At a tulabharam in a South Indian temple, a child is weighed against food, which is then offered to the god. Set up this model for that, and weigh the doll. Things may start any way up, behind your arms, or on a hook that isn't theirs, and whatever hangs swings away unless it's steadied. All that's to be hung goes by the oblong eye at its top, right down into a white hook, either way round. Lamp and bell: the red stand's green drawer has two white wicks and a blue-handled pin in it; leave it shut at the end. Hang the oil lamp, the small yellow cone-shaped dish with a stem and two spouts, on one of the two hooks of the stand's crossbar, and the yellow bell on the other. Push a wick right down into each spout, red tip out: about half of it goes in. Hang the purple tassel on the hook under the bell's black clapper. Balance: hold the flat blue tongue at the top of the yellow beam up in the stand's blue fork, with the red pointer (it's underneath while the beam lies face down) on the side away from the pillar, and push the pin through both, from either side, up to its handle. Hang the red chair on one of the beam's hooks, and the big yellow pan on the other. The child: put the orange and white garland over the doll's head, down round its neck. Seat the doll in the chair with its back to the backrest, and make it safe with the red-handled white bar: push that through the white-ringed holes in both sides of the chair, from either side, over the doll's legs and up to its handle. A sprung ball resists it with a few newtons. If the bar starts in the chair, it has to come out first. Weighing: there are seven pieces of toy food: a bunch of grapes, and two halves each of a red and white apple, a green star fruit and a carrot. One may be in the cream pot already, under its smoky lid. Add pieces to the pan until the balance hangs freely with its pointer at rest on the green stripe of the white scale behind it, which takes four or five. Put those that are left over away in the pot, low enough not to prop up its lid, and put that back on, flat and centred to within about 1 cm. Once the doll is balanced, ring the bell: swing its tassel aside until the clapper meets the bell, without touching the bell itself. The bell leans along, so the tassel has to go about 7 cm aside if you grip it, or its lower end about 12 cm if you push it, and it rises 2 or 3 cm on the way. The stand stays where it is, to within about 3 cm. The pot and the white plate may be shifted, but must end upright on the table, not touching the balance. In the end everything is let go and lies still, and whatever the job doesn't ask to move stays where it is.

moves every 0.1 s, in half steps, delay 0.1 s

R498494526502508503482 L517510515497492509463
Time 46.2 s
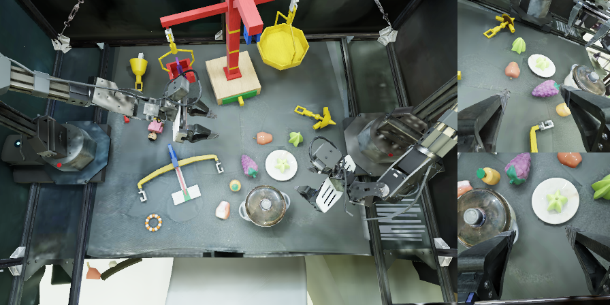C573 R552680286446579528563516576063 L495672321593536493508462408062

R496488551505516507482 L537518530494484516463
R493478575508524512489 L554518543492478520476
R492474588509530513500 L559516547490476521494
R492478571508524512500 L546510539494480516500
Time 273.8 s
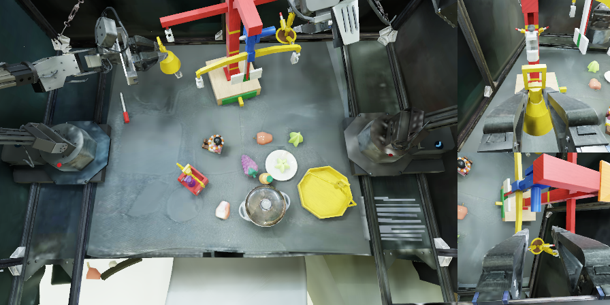C573 R534608350444579526470452583028 L461651367594517530530502405014

L512476504504504495490
L513478501504504495490
L509484503
L506490501
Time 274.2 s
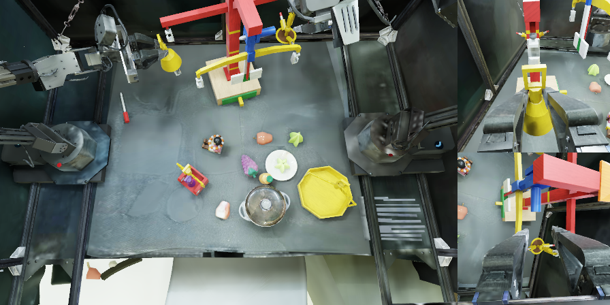C573 R534608350444579526470452583028 L462649368594515530530502405014

L506494498
L503494498
L502498496
hold
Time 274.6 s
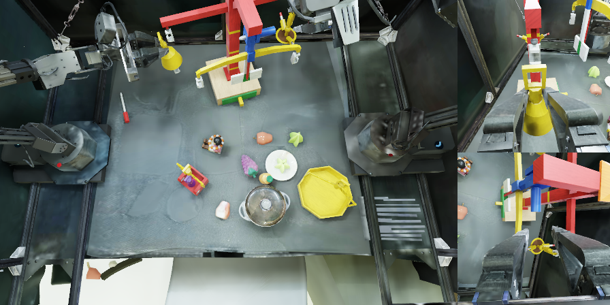C573 R534608350444579526470452583028 L463648368594514530529503404014

hold
hold
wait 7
L506500501501500497490
L510498500501502494490
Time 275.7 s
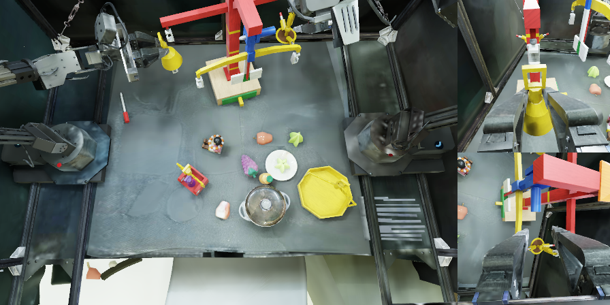C573 R534608350444579526470452583028 L463648368595513529529502404014

L513500501501502494490
L513502501502504496490
L509502503
L505502504
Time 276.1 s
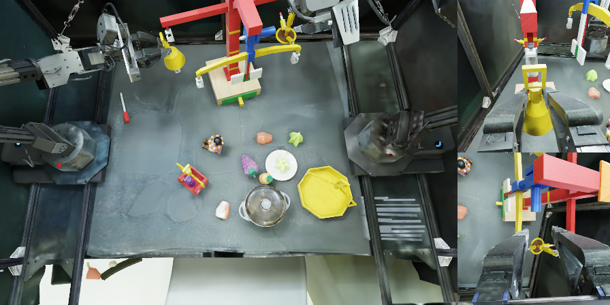C573 R534608350444579526470452583028 L465648367596511528527502404014

L502502503
L502504503
L502502503
hold
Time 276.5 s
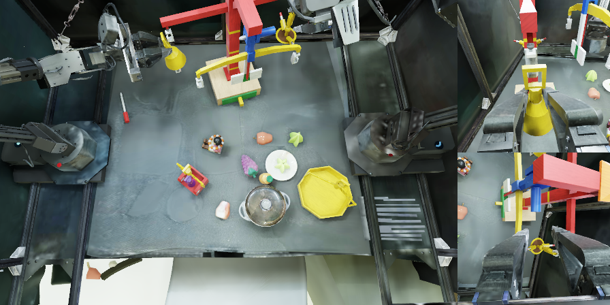C573 R534608350444579526470452583028 L465648368596511527527502404014

hold
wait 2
L505500504
L510502508499498498490
L516502506
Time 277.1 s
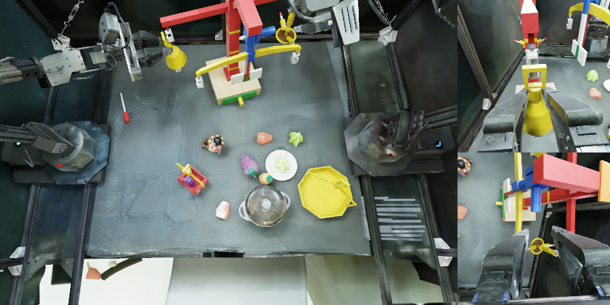C573 R534608350444579526470452583028 L466648368596510528528503404014

L516500506
L516500506
L516500506
L511500502
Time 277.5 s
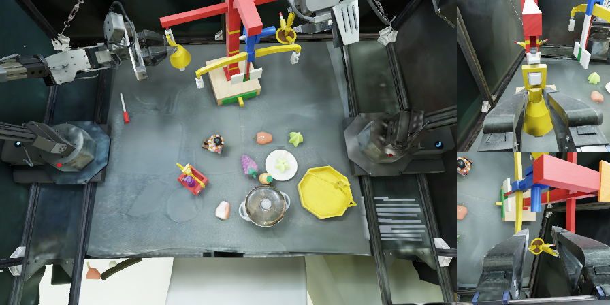C573 R534608350444579526470452583028 L469648369595510528528502404014

L506500501
hold
hold
L500502500
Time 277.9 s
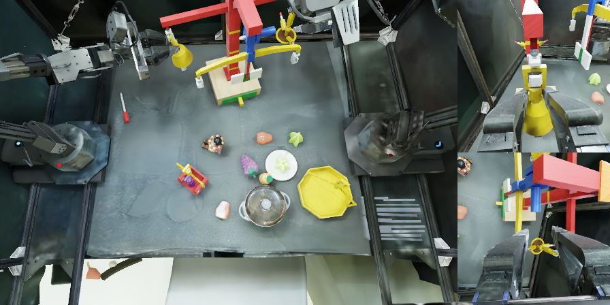C573 R534608350444579526470452583028 L470648370595510528528502404014

L500506500
L502508499
L502510499
L502512499
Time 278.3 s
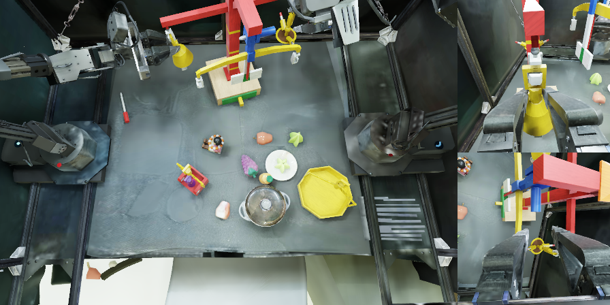C573 R534608350444579526470452583028 L470649370595510528528503404014

L501514497
L498514497497500507490
L492514496495500511490
L488508493495500513490
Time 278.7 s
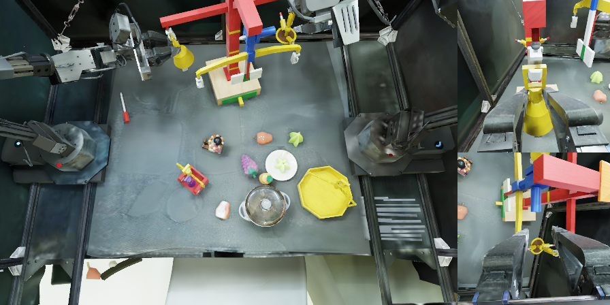C573 R534608350444579526470452583028 L470651370595513528528502404014

L488504493493500514490
L488502493494500516490
L488502496496500515490
L491502497498500511490
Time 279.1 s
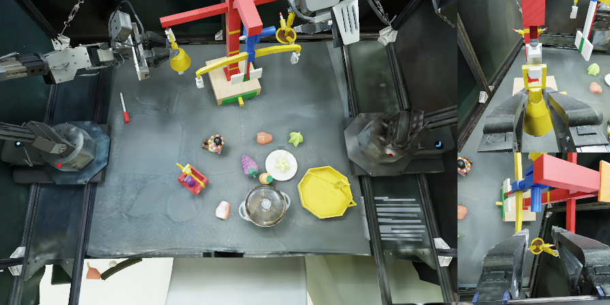C573 R534608350444579526470452583028 L469651369594522527528500404014

L494500499
L496500501
hold
hold
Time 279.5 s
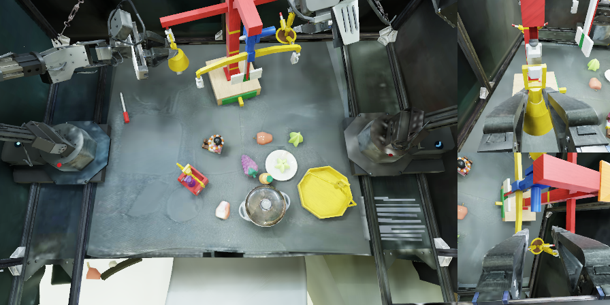C573 R534608350444579526470452583028 L468651369593524527528501404014

hold
hold
hold
hold
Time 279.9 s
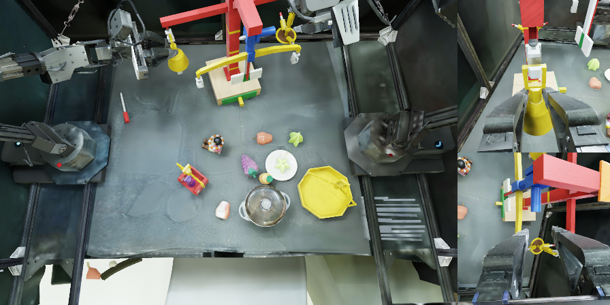C573 R534608350444579526470452583028 L468651369593524527528501404014

L498500501500500500519
L499500498500500500519
L499498498499500498515
hold
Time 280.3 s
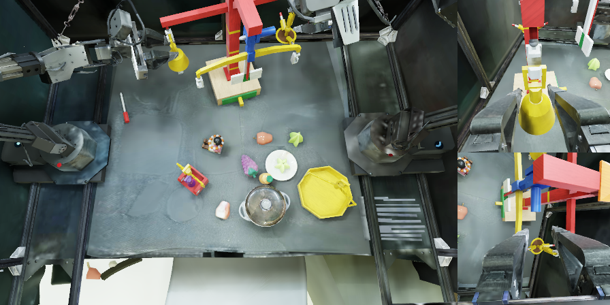C573 R534608350444579526470452583028 L468651369593524527528501404031

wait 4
L500504500
hold
hold
L500504500
hold
hold
hold
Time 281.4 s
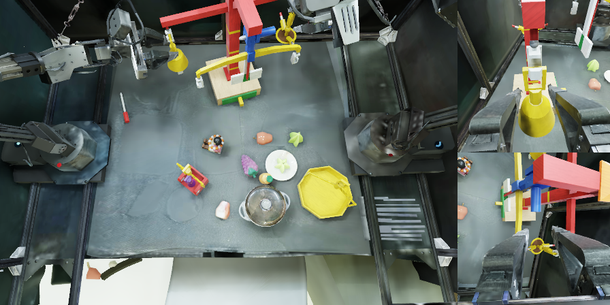C573 R534608350444579526470452583028 L468651369593524527528500404031

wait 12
L487496495
L473490492
L461488475497498499500
L460488459494498502500
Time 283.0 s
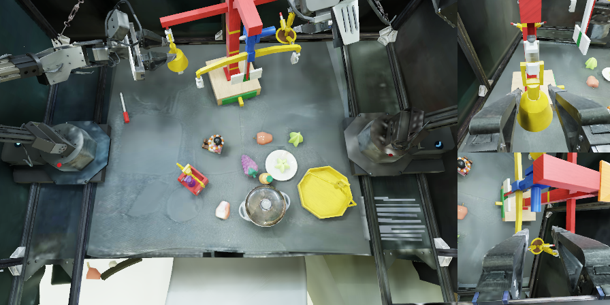C573 R534608350444579526470452583028 L465651367593524527528499404031

L481502440489498505500
L500514430486496507500
L515520422484498508500
L510524423481496508500
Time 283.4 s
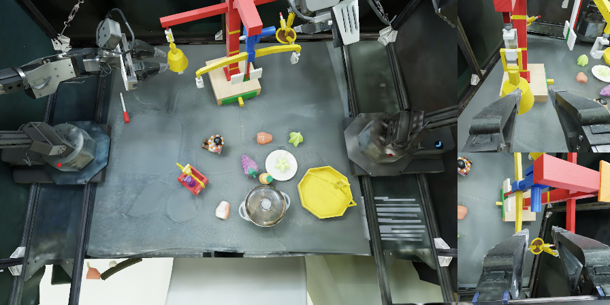C573 R534608350444579526470452583028 L463652356592530526530492405031

L504524425481494508500
L501528427481492511500
L494528424481492511500
L485532425482492512500
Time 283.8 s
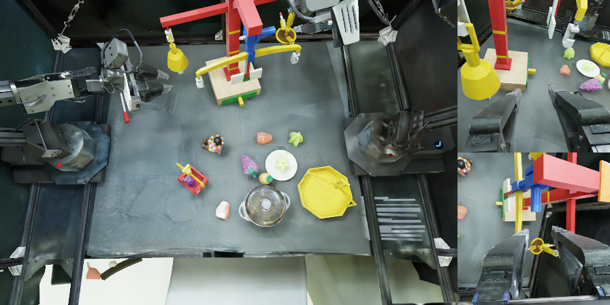C573 R534608350444579526470452583028 L464657342589538526534483408031

L481530430482490512500
L480536431481488515500
L478540433485488517500
L479536444491490518500
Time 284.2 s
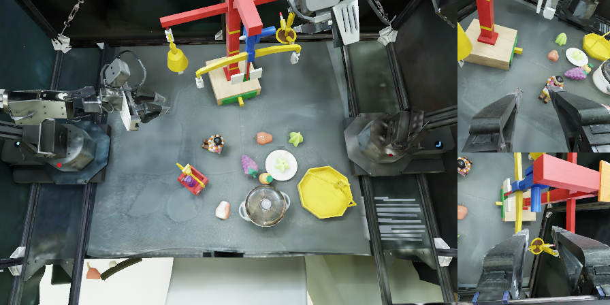C573 R534608350444579526470452583028 L461663329583549525542472414031

L479538444493484522500
L479544444492478527500
L487530453497484521500
L499522450505480518500
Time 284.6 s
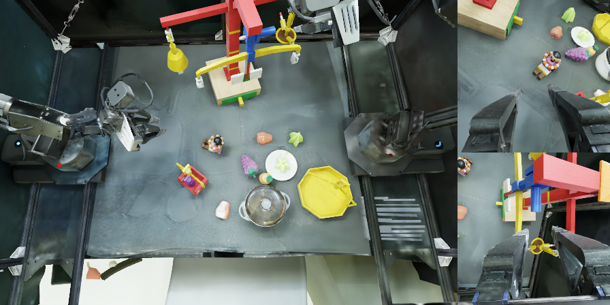C573 R534608350444579526470452583028 L457671318573562529554474420031

L508518444511472517500
L509510450513482513500
L517508450518482505500
L524510447522478500500
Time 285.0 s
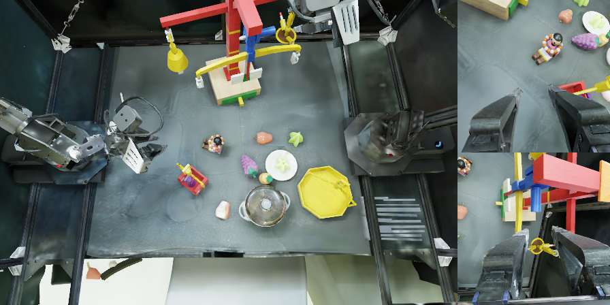C573 R534608350444579526470452583028 L457675309562567542567483428031

L525508441523482499500
L525510437526486492500
L525514437527486486500
L524512435527488486500
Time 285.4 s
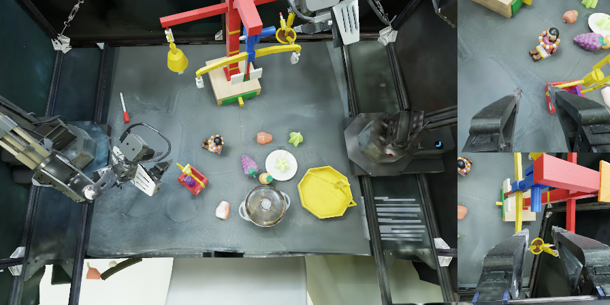C573 R534608350444579526470452583028 L461679298557559557575491434031

L522514429526492485500
L518518434524492481500
L514516439522496483500
L512514450519498485500
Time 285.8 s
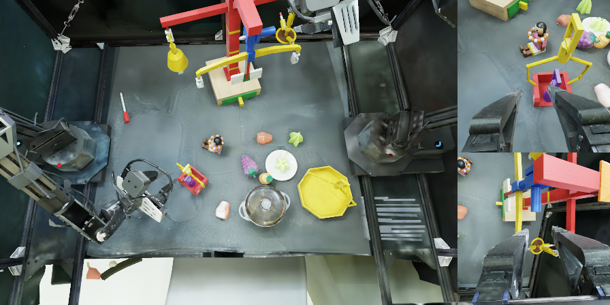C573 R534608350444579526470452583028 L463685286558546567577495437031

L513512462515498487500
L511512470512498489500
L510508476510498490500
L509500482506500491500
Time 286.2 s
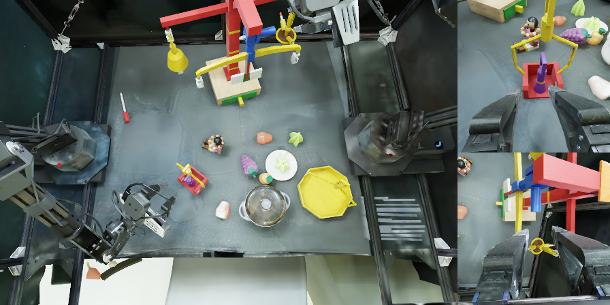C573 R534608350444579526470452583028 L464689281558539572578497438031

L512498489504500495500
L514498495
L516500499502500499500
L517500500501498502500
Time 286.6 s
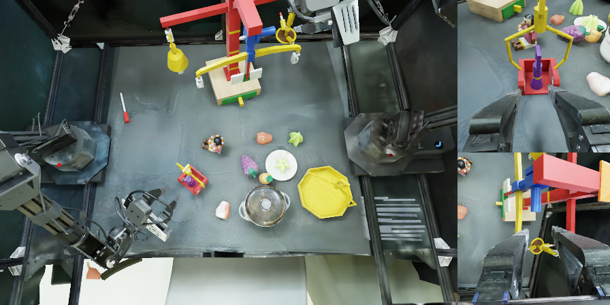C573 R534608350444579526470452583028 L464691279558537572578498438031

L518500502
L518498505502496499500
L512494504
L509490503
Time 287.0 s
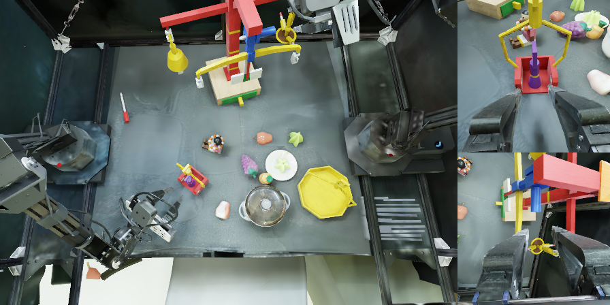C573 R534608350444579526470452583028 L466693279557538573579500438031

L507488503
L508486504
L508486504
L507488503
L504490499
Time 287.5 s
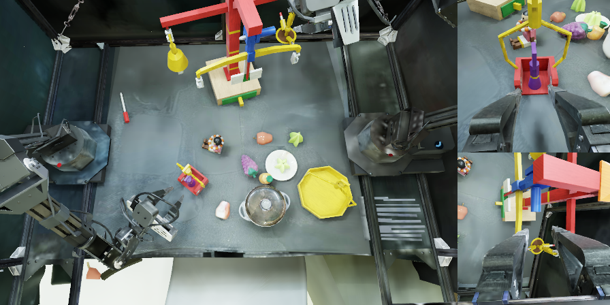C573 R534608350444579526470452583028 L466693280557537574579500439031

L504492499
L502494499
L502494499
hold
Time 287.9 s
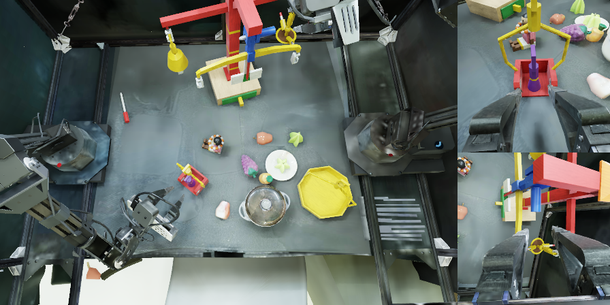C573 R534608350444579526470452583028 L467692280557537574579500439031

hold
hold
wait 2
L507504510500500500495
L515512521500498500495
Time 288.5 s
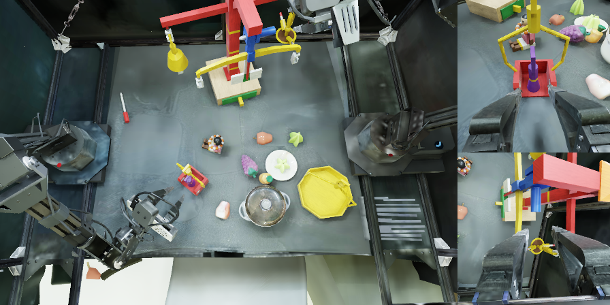C573 R534608350444579526470452583028 L467692280557537573579499439030

L523516533
L521520539
L514520531
L508522529
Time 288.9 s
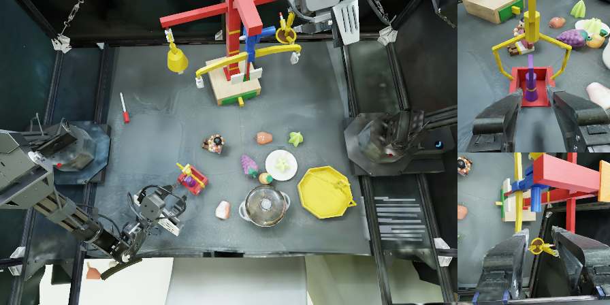C573 R534608350444579526470452583028 L472692284557537574580497440027

L507522524
L505524525
L502522525503498505500
L501520519
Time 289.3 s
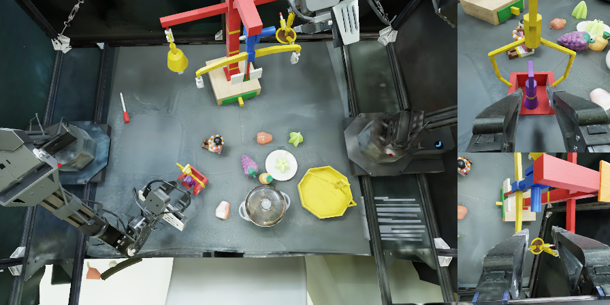C573 R534608350444579526470452583028 L474694287557537573580497440027

L501520519
L502520521
L501520519
L499518516
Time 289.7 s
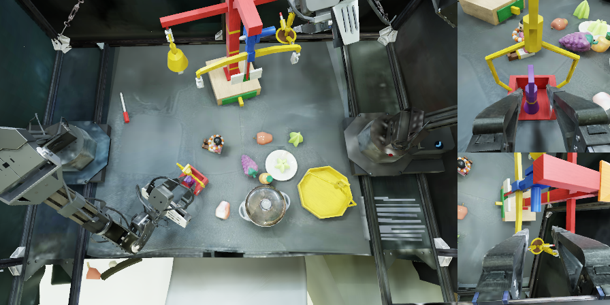C573 R534608350444579526470452583028 L475694289556538574580498440027

L493518512
L494516509
L494516509
L494516509502500503473
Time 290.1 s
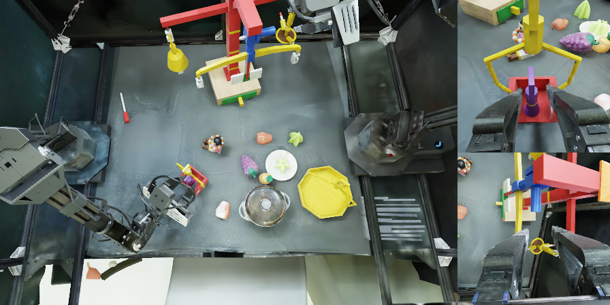C573 R534608350444579526470452583028 L475695289556538574580498440027

L492516510505500504473
L493512507504500502486
L496508505501500502486
L495508503499500503487
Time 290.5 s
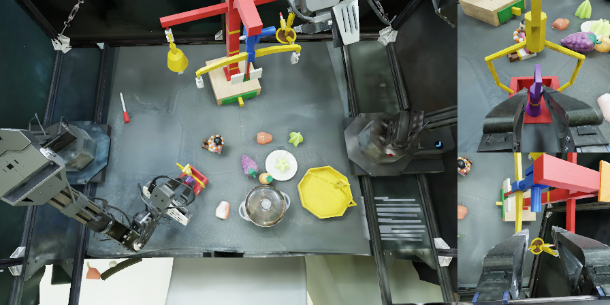C573 R534608350444579526470452583028 L475695290556536574580499440014

L496508501
L497508502
L497506499
L497506499
L497506499
L496508501
L496506501
L497508502
L497508499
L497506499
L497506499
L497508502
L497506502
L497508499
L497506502
L490496490
L484486477500502500490
L470478455
L456474436
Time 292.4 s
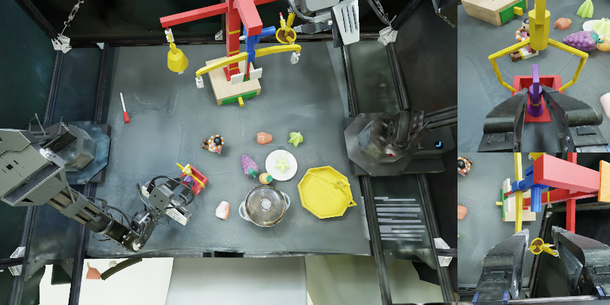C573 R534608350444579526470452583028 L472695289555536575580501440014

L469474444
L502448450488504493490
L533424456480504489490
L559398462474508484490
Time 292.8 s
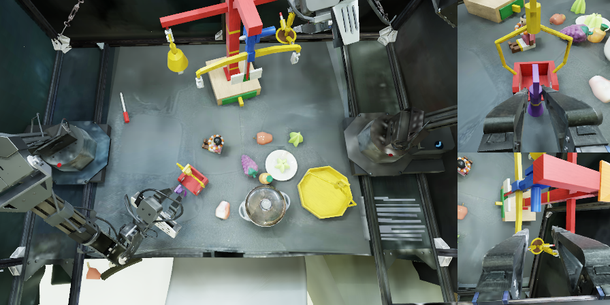C573 R534608350444579526470452583028 L470690280558538572578498438013

L576390480475508481490
L584382499476508480490
L584380506480510477490
L579374516480508475490
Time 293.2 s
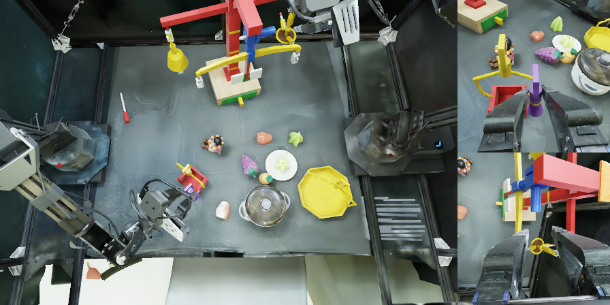C573 R534608350444579526470452583028 L482673279565541564575483436013

L571374522483508475490
L561370536484504477490
L554372548485502479490
L542378566486498480490
